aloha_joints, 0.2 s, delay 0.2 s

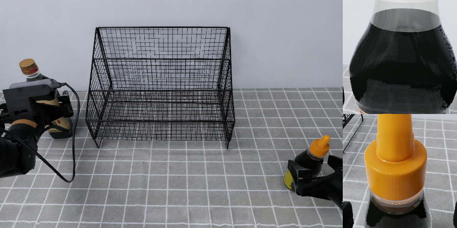R joints 5 82 -4 0 -48 -2, 295 -265 96, 88 10 -46, 11 -99 1, 82. L joints 3 107 -37 -7 -52 -1, 460 349 139, 96 18 -24, 18 -98 -1, 96. Camera 14 22 545, 69 2 -72, 1 -100 -2
[0.060, 1.872, -0.651, -0.117, -0.916, -0.015, 0.96, 0.080, 1.435, -0.072, -0.001, -0.844, -0.031, 0.83]

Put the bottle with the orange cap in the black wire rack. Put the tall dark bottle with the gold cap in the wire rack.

[0.064, 1.895, -0.667, -0.110, -0.938, -0.016, 0.40, 0.085, 1.492, -0.077, -0.009, -0.908, -0.024, 0.25]
